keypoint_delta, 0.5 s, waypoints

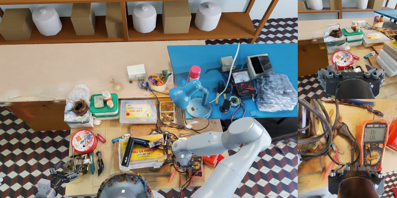R 228 1337 282, 21 97 -15, 97 -22 -6, 17. L -385 1163 281, 18 59 79, 98 -3 -21, 101. Camera 1363, 1 87 49, 100 -1 0

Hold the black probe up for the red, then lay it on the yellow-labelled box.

R501506499505499499496501499
